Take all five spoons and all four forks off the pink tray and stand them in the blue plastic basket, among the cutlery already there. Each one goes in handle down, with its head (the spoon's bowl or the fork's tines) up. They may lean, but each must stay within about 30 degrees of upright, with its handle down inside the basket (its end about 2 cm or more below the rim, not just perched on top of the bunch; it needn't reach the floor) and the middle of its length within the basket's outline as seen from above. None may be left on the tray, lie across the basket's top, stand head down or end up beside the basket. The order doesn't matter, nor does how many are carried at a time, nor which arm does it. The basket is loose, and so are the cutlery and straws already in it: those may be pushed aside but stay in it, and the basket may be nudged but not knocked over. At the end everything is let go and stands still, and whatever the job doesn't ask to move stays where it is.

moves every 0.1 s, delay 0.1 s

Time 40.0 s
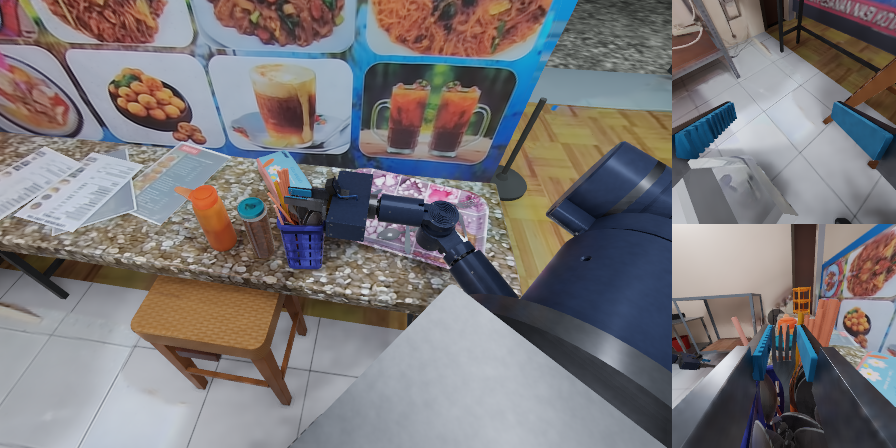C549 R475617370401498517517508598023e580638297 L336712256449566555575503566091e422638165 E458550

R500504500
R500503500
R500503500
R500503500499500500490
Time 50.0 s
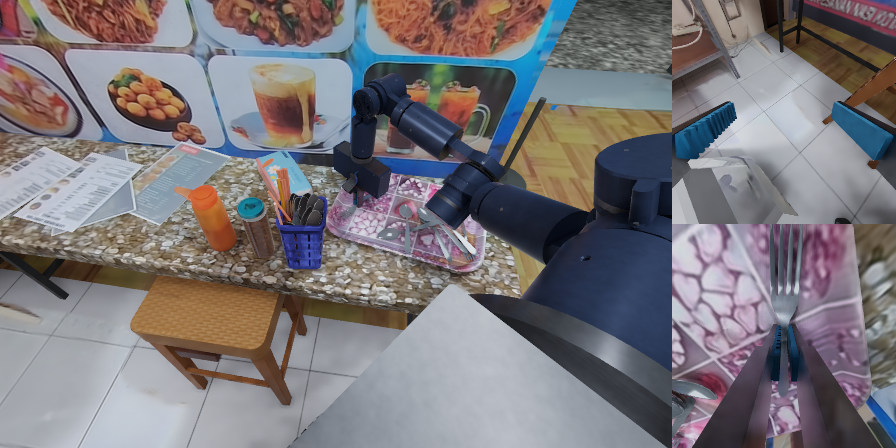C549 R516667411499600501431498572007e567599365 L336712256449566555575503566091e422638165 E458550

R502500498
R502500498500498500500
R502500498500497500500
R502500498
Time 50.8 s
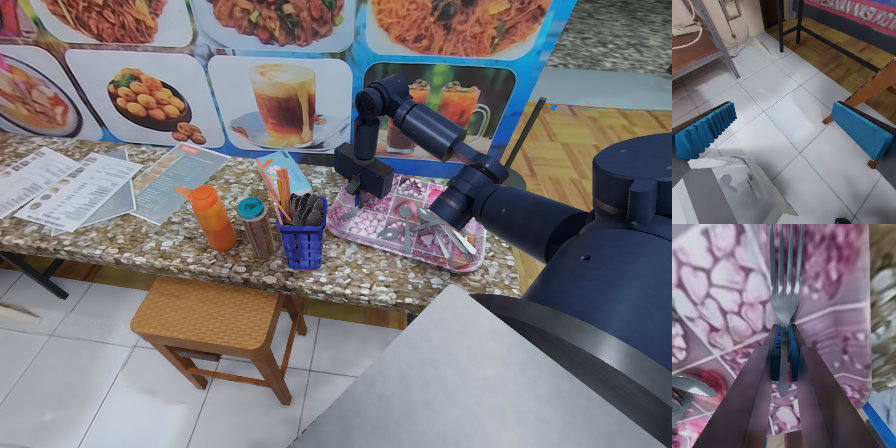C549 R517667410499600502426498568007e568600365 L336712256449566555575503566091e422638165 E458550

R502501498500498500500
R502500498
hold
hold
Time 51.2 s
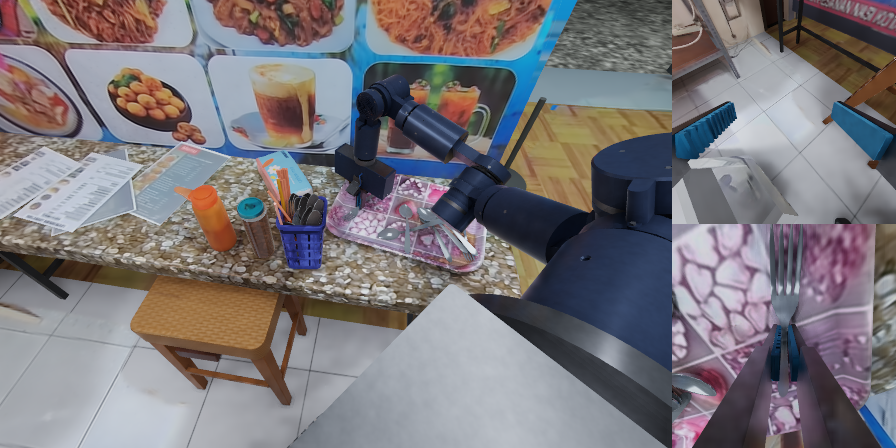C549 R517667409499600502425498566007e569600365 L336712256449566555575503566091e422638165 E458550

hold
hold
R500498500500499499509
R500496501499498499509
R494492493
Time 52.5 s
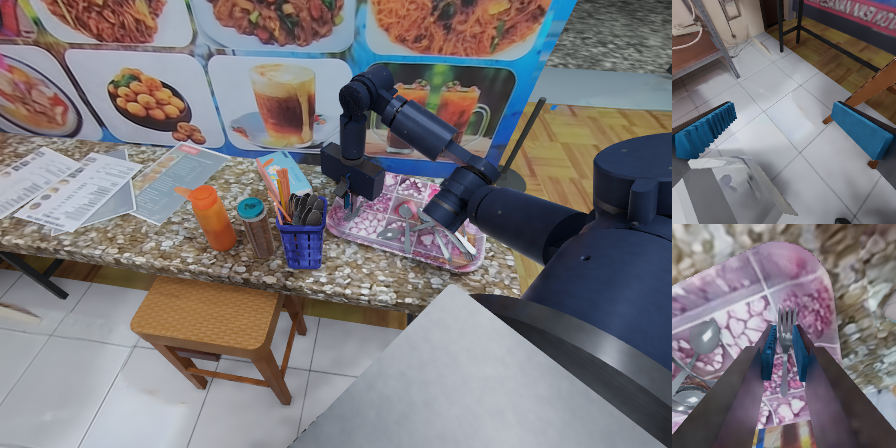C549 R509659398500600500424500565015e565600364 L336712256449566555575503566091e422638165 E458550

R498498499
hold
hold
hold
R500501500501500500520
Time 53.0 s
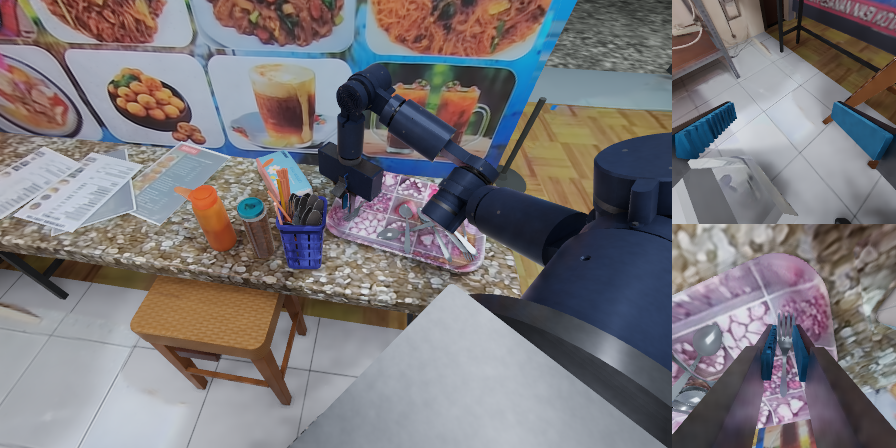C549 R508658397500600500424500565015e564600364 L336712256449566555575503566091e422638165 E458550

R499502499501501500520
R498501500500502501505
R499502500
R499502500
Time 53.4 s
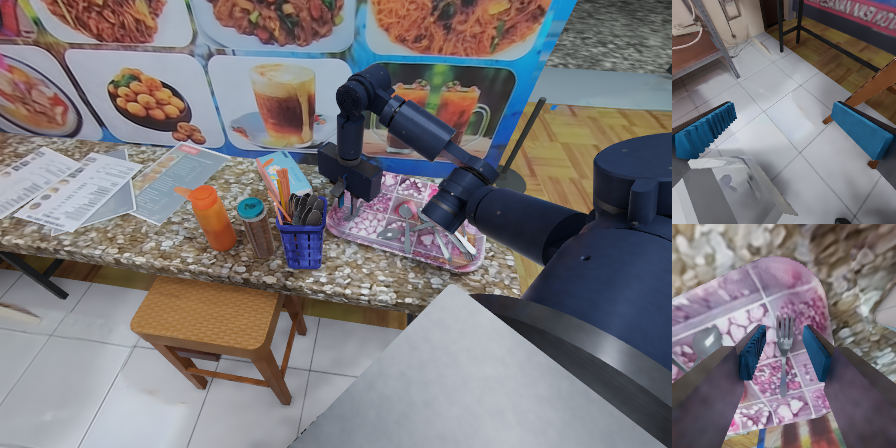C549 R507658397499600501424499565036e564600364 L336712256449566555575503566091e422638165 E458550

hold
R500502499
R500503499501501500500
R500503500
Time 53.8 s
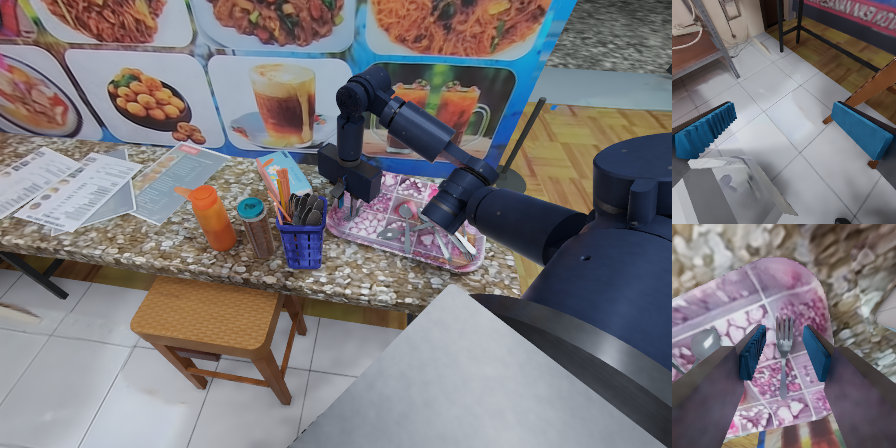C549 R507659397499600501425499566036e564600364 L336712256449566555575503566091e422638165 E458550

R500503500
R500503500
R500502500
R500502500
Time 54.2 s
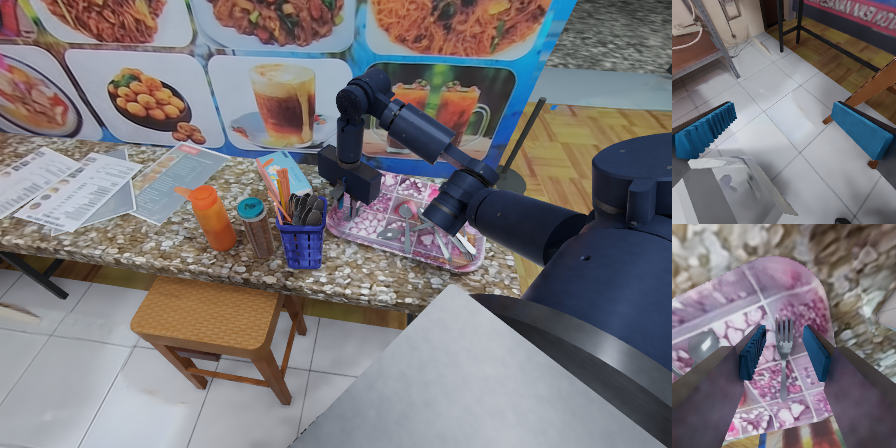C549 R507660397499600501425498566036e564601364 L336712256449566555575503566091e422638165 E458550

hold
R500502500
R500503500
R500503500
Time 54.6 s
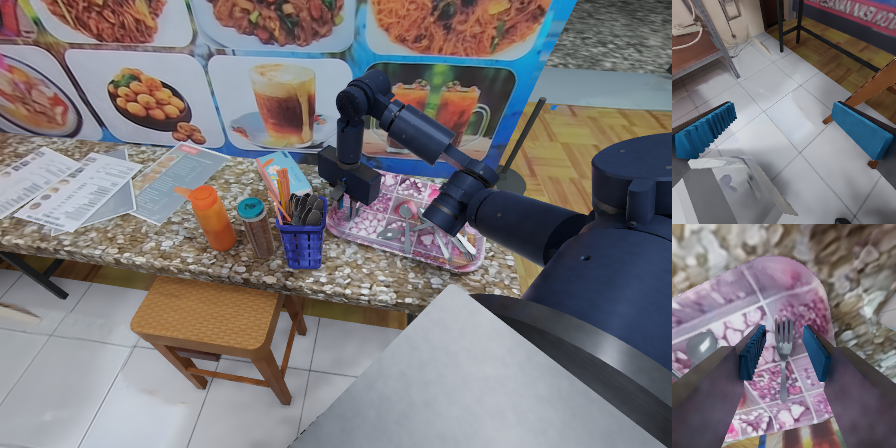C549 R507660397499600501425498566036e564601363 L336712256449566555575503566091e422638165 E458550

R500502500
R500502500
R500503500
R500503500
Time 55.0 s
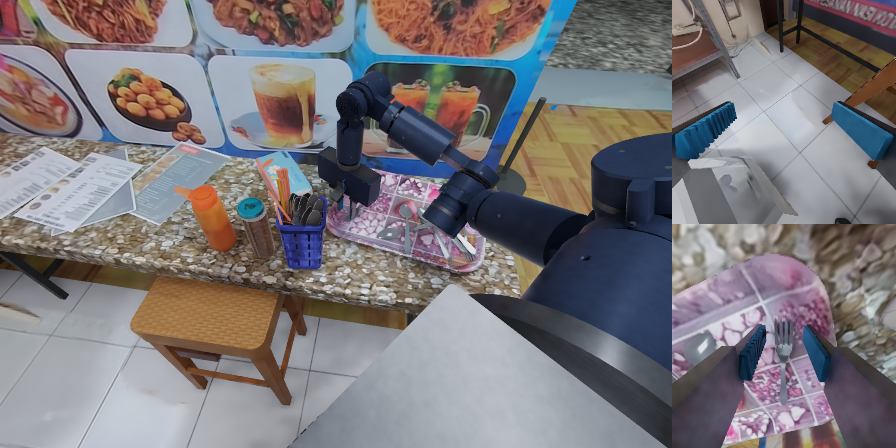C549 R507661397499600501425498567036e564602363 L336712256449566555575503566091e422638165 E458550

hold
R500502500
R500502500
R500503500
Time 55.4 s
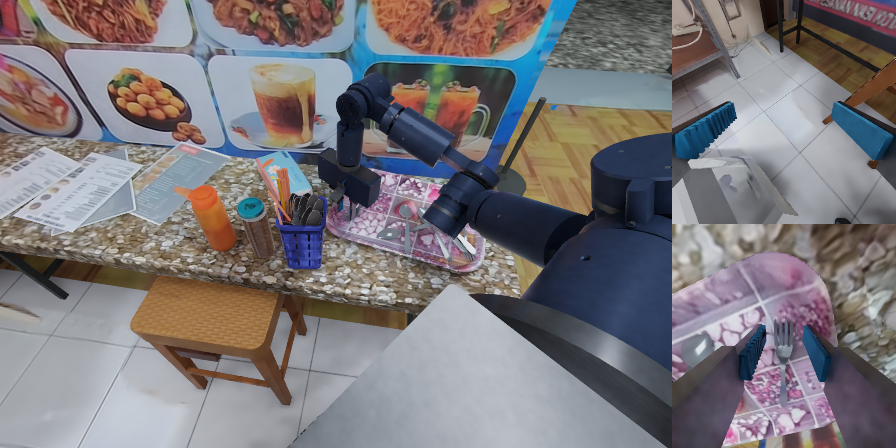C549 R507662397498600501425498567036e564602363 L336712256449566555575503566091e422638165 E458550

R500503500
R500503500
R500502500
R500502499
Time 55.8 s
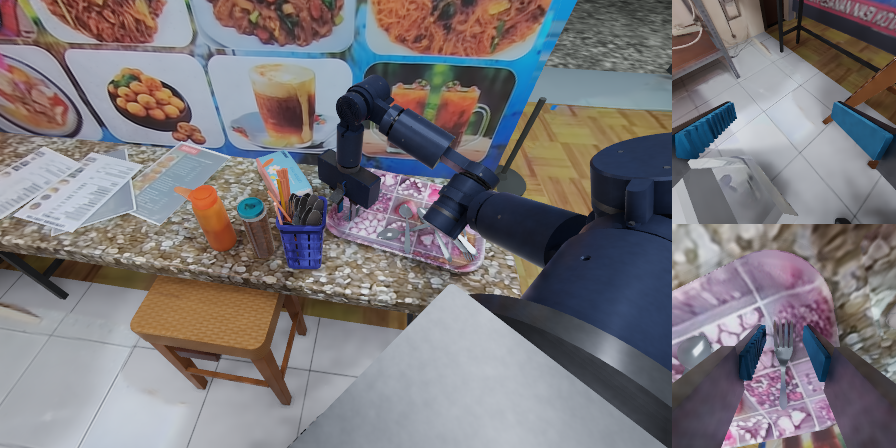C549 R507663397498600501425498567036e564602363 L336712256449566555575503566091e422638165 E458550

R500502500
R500502500
R500502500
R500503500
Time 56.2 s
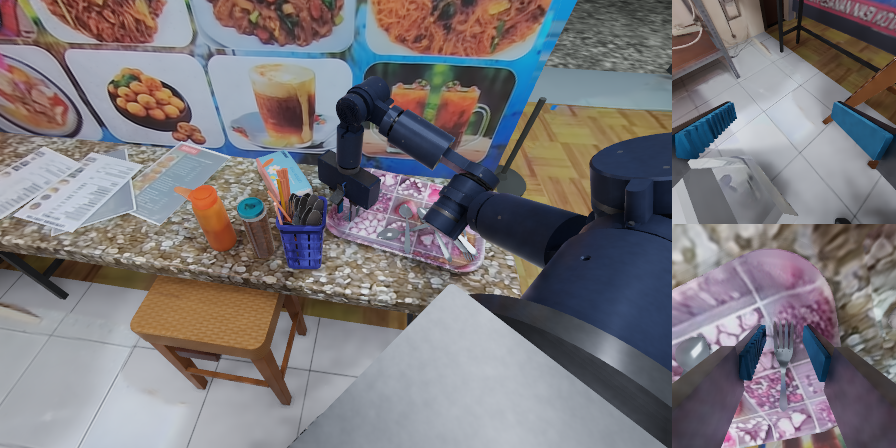C549 R507664397498600501425498567036e564603363 L336712256449566555575503566091e422638165 E458550

R500503500
R500503500
R500502500
R500502500
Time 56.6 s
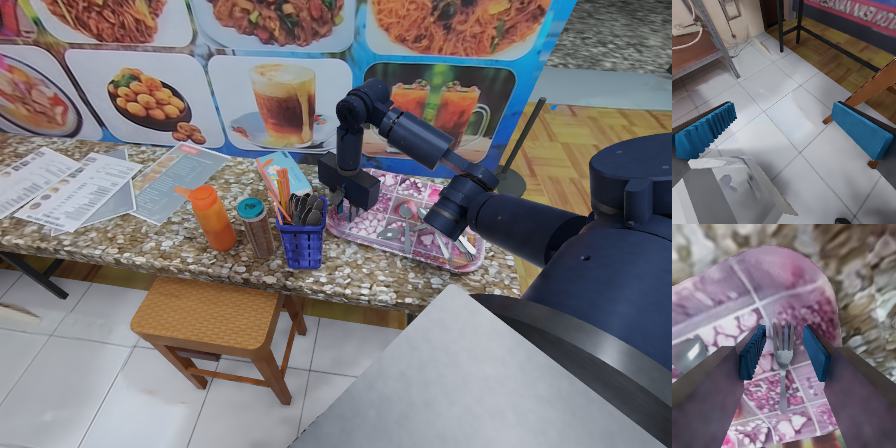C549 R507665397498600501425498567036e564603362 L336712256449566555575503566091e422638165 E458550

R500502500
R500502500
R500503500
R500503500
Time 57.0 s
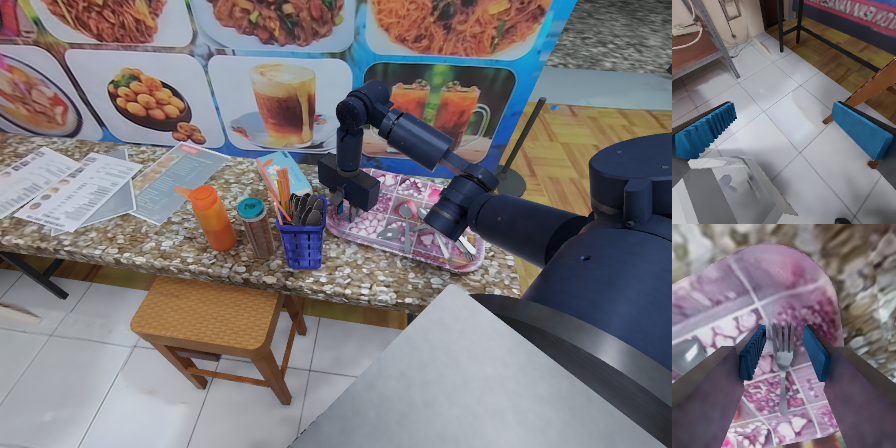C549 R507666397498600501425498567036e564603362 L336712256449566555575503566091e422638165 E458550

R500502499
R501502500
R501503500
R500502500
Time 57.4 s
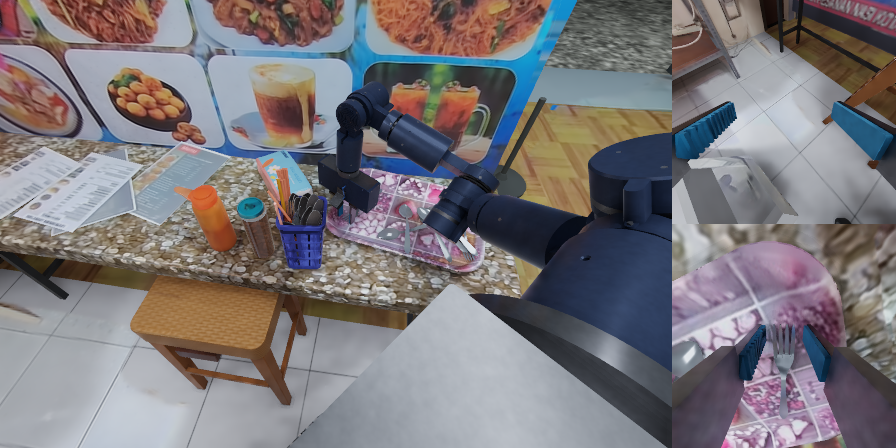C549 R507667397498600501425498567036e564603362 L336712256449566555575503566091e422638165 E458550

R500502500
R500503500
R500503500
R500502499
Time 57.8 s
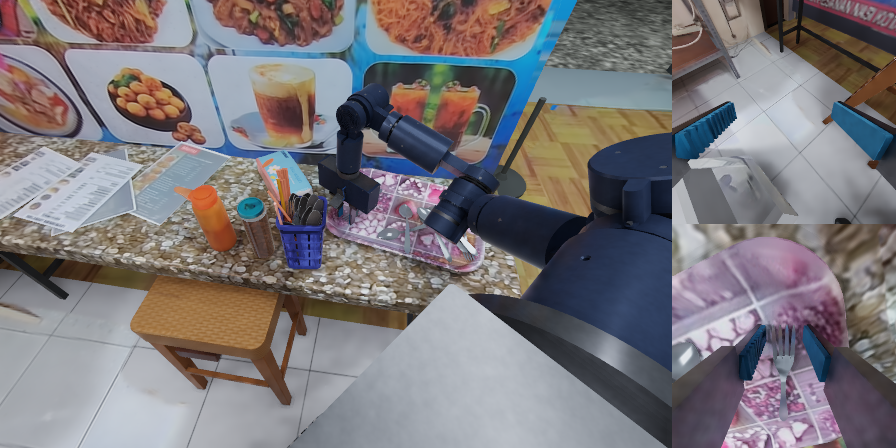C549 R507668397498600501425498567036e565604362 L336712256449566555575503566091e422638165 E458550

R500502499
R500503500
R500503500
R500503500
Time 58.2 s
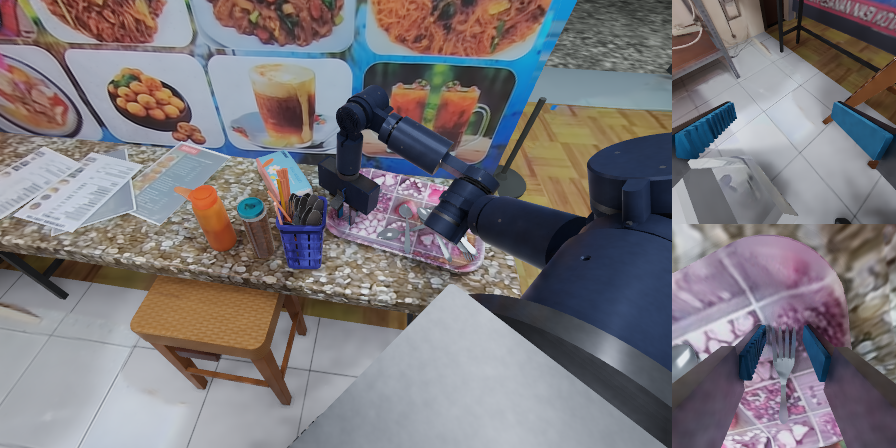C549 R507668397498600501425498567036e565604362 L336712256449566555575503566091e422638165 E458550

R500502500
R500502500
R500503500
R500503500
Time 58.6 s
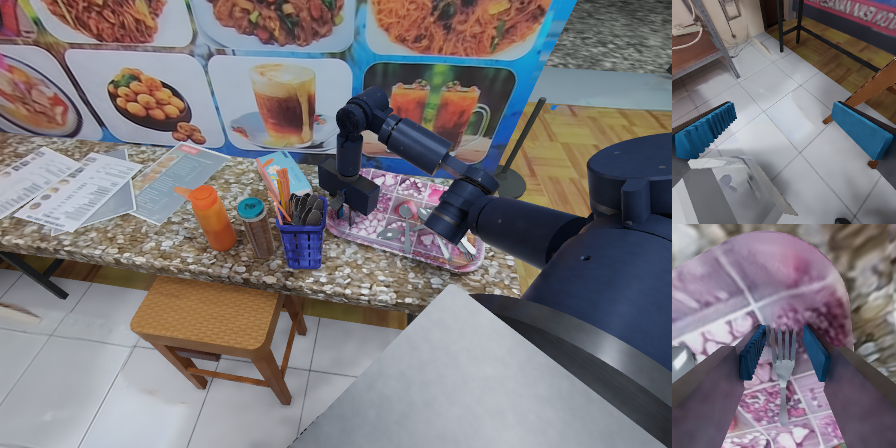C549 R507669397498600501425498566035e565604361 L336712256449566555575503566091e422638165 E458550

R500500500
R500500500
R500500500
R500499500
R501498499
hold
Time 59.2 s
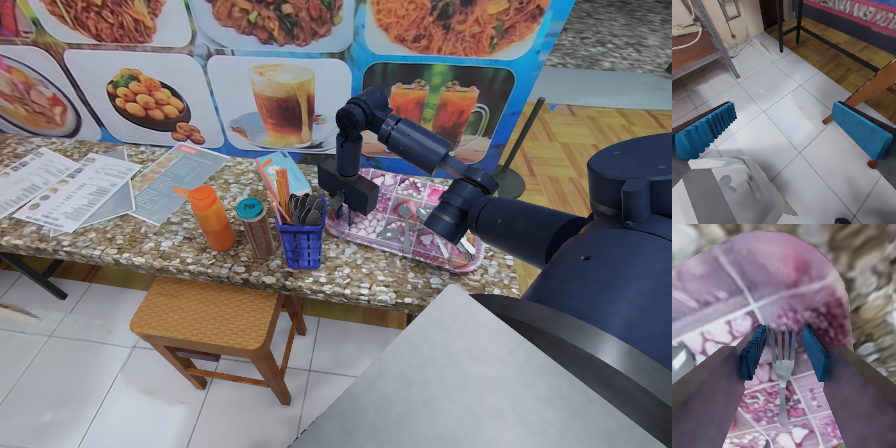C549 R506669397498600501425498566035e564604361 L336712256449566555575503566091e422638165 E458550

hold
R500501500500500500465
R500501500500500500465
R500500500500500500477
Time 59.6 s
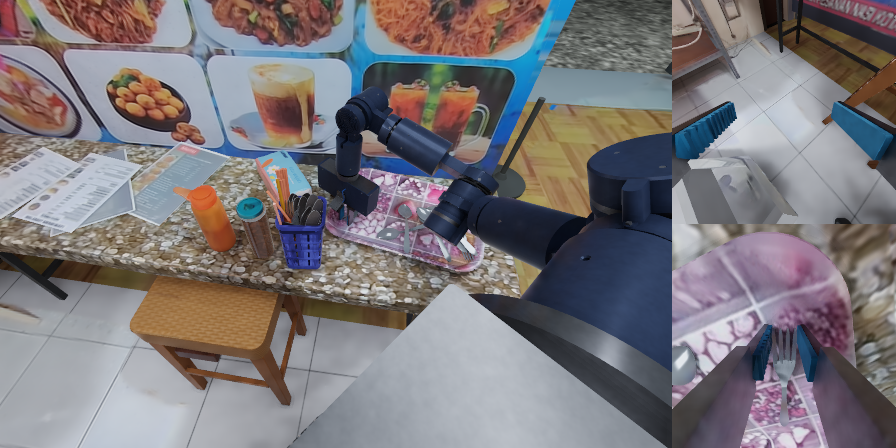C549 R507669397499600501425498566023e564604361 L336712256449566555575503566091e422638165 E458550

R500500500500500500477
R500500500500500500477
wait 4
R500495500
R500490500499501501490
R500481500498503502490
R499474499498503503490
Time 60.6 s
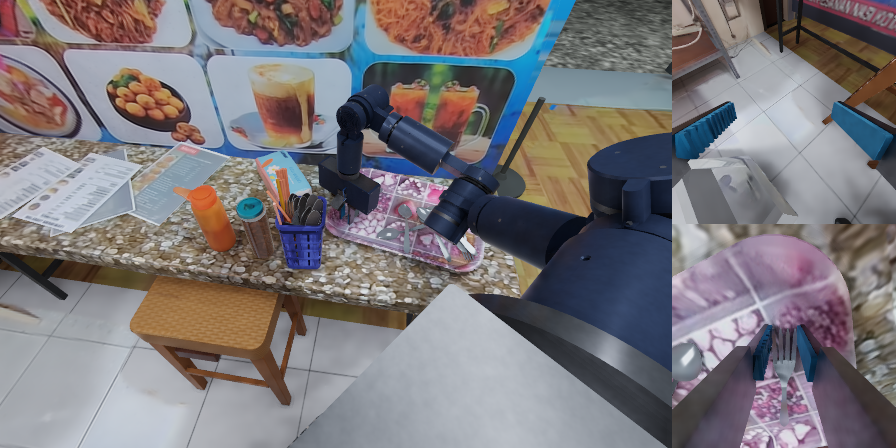C549 R507667397498600500426499567023e565603362 L336712256449566555575503566091e422638165 E458550

R497463498495507506490
R495454496491512509490
R494453495491513511490
R493455494491512512490
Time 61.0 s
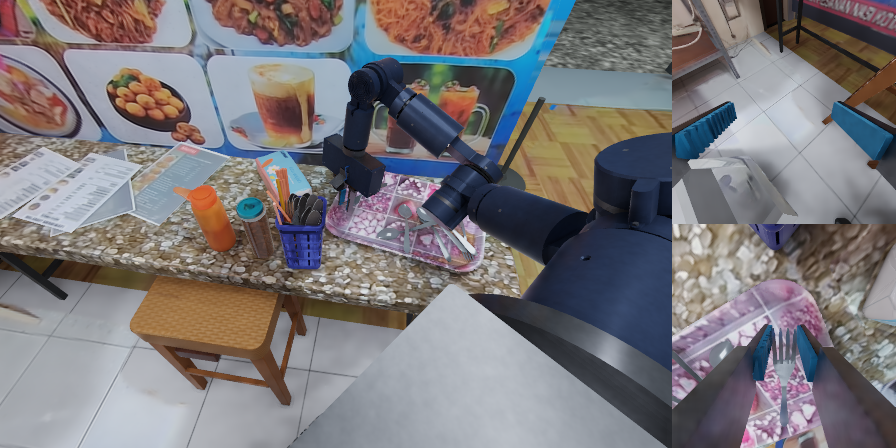C549 R506651395488599492436498577023e566600365 L336712256449566555575503566091e422638165 E458550

R492457493492512512490
R490457492493512512490
R489457490493512513490
R489457489493511513490
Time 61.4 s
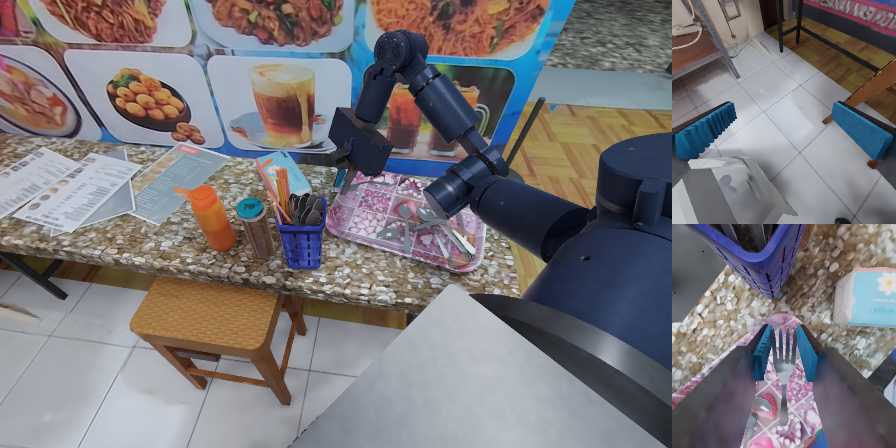C549 R502632392468593484452498588023e568598367 L336712256449566555575503566091e422638165 E458550

R488458488494511514490
R486459488494511514490
R485460487495511515490
R485461485496511515490
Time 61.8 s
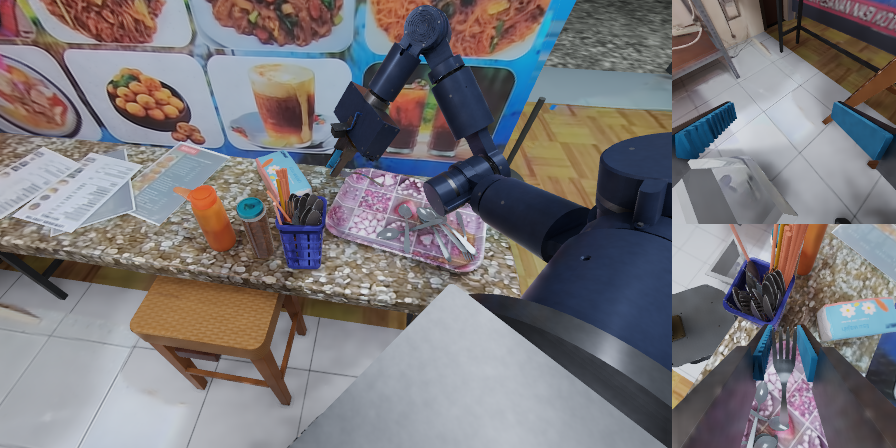C549 R496614387446583483468499595023e569599366 L336712256449566555575503566091e422638165 E458550

R484462484496510515490
R483462483497510516490
R481464482498510516490
R480464481498509516490
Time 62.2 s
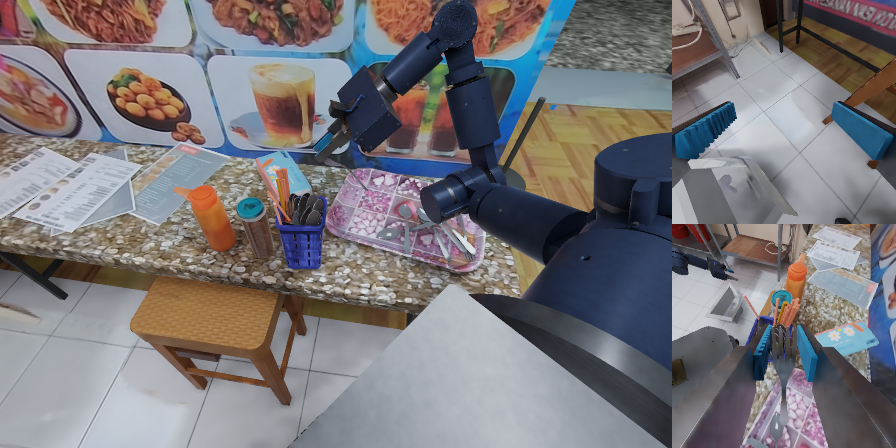C549 R489598380427567490485499599023e568605363 L336712256449566555575503566091e422638165 E458550

R479465480498508517490
R479466479499508517490
R478468477500508518490
R476468476500507518490e489519479
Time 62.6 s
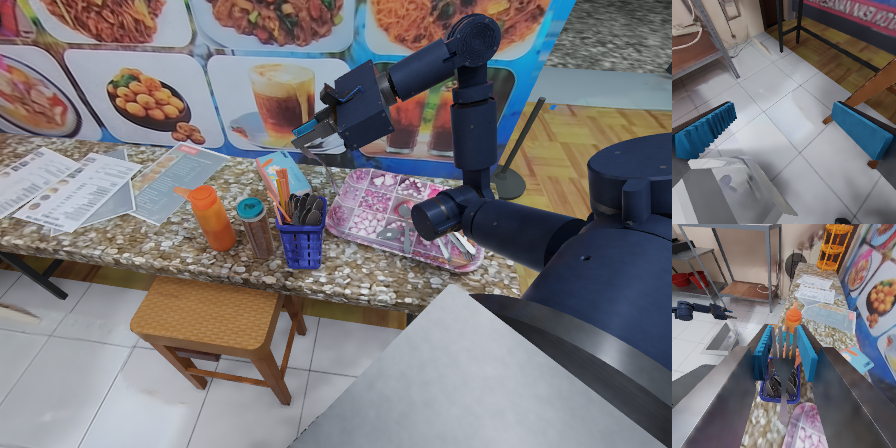C549 R481583371411546498497499600023e563611357 L336712256449566555575503566091e422638165 E458550

R478473478500505516490e489517479
R480478480501504514490
R486485485500503510490
R491490490500502506490
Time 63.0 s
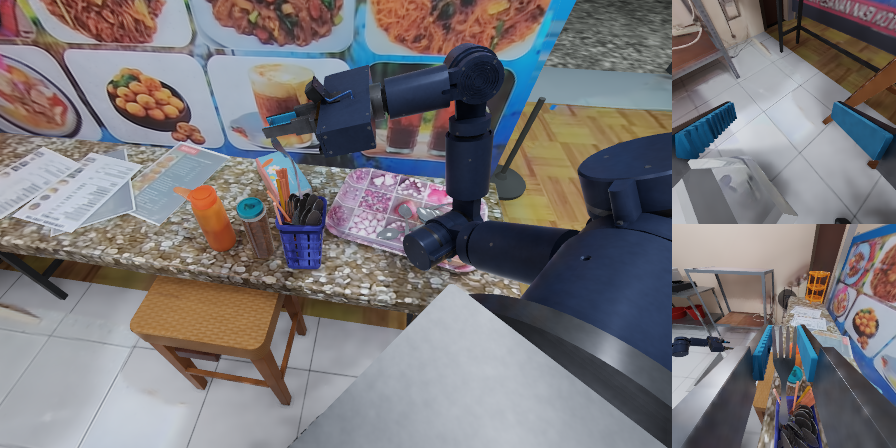C549 R472572362403525505505499600023e559618348 L336712256449566555575503566091e422638165 E458550

R496495496
R499499499
hold
hold
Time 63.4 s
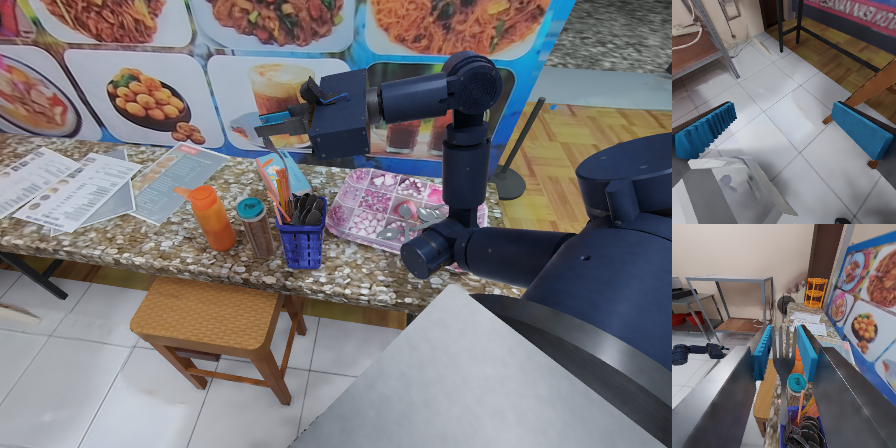C549 R471570361403522507507499600023e557620346 L336712256449566555575503566091e422638165 E458550

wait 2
R499501502500500501490
R498503504500499502490
R498505505500499503490
R498505506500500504490
R498506506500500504490
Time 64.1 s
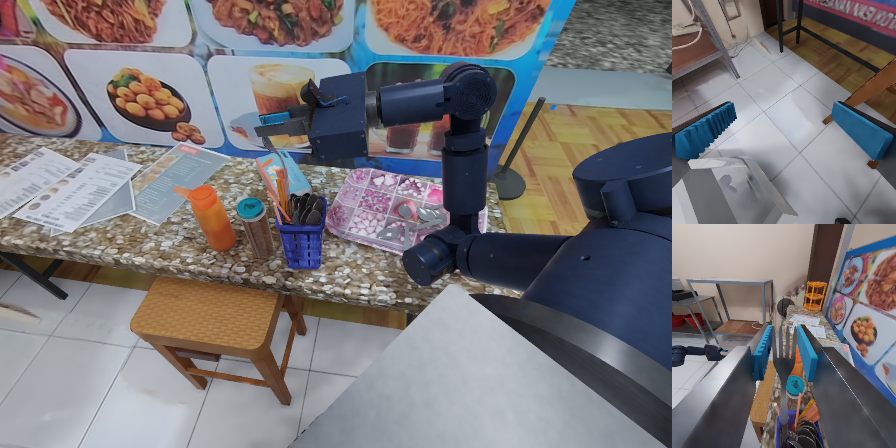C549 R470571363402518507506499600023e558623343 L336712256449566555575503566091e422638165 E458550

R498506506500500504490
R498506506500500504490
R498506506500500504490
R498506505500500503490
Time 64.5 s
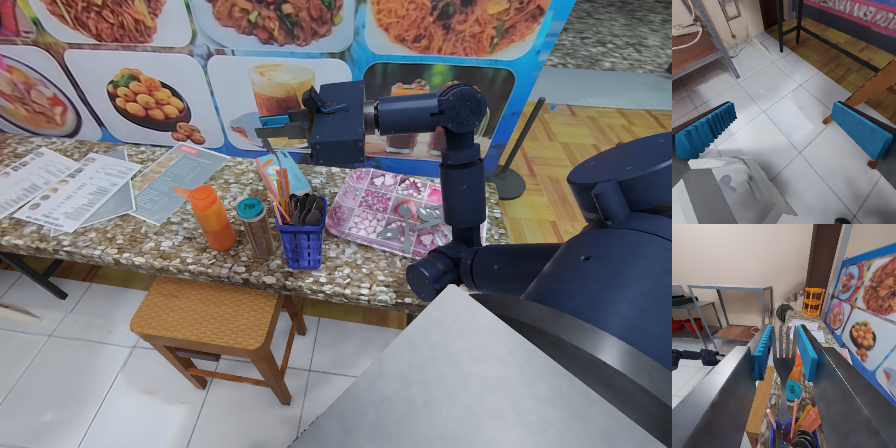C549 R469574365401512507507498600023e560627337 L336712256449566555575503566091e422638165 E458550

R498507504500500503490
R499508503
R500509501
R500509500
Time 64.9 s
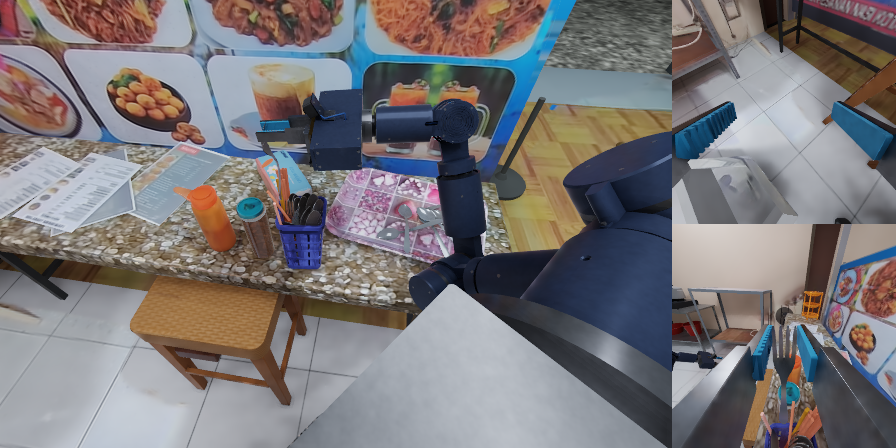C549 R469577367401509507507498600023e561630332 L336712256449566555575503566091e422638165 E458550

R500509500
R500509500
R501509500
R501509499
